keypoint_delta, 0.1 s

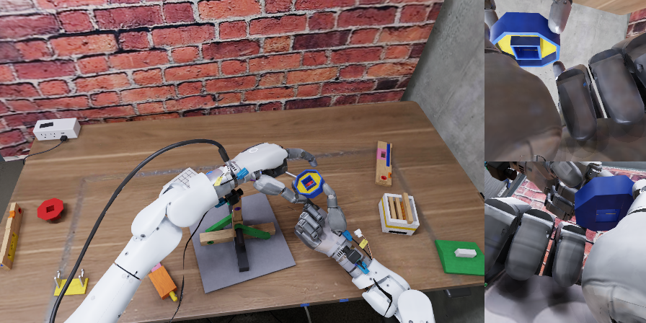R 152 613 440, -39 -90 18, 80 -43 -43, 59, tips -65 -132 232, -63 -204 233, -26 -147 132, -5 -150 127, 11 -158 120. L 139 607 453, 69 72 -4, 33 -26 91, 75, tips -84 126 218, -84 215 217, -34 149 119, -14 153 120, 4 157 115. Camera 873, 0 76 65, 100 0 0

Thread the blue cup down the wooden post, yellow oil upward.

R500500500534481481467518518i500500500m500500500r500500500l500500500 L504505500501498504499501495t500500500i500500500m500500500l500500500
